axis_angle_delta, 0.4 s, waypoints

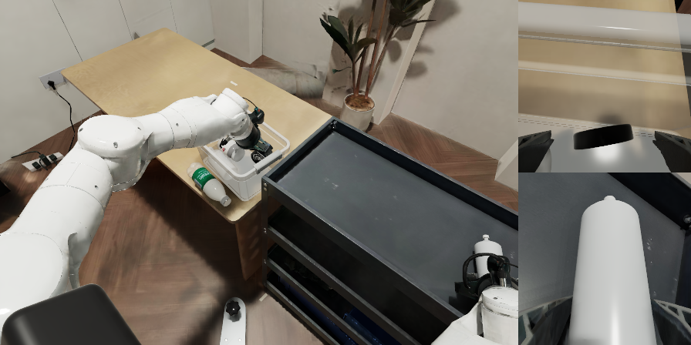R 668 -248 109, 75 4 -66, 41 -81 41, 53. L 610 441 85, 47 1 -88, 3 -100 0, 75. Camera 113 -67 816, 45 46 -77, 70 -71 -1

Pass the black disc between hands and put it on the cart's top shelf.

right position: -0.1 -0.1 -0.4; rotation: 0.10 0.99 0.07 0.4; gripper: 6.7
left position: -0.1 0.0 -0.3; rotation: 0.41 0.67 -0.62 0.1; gripper: 7.5
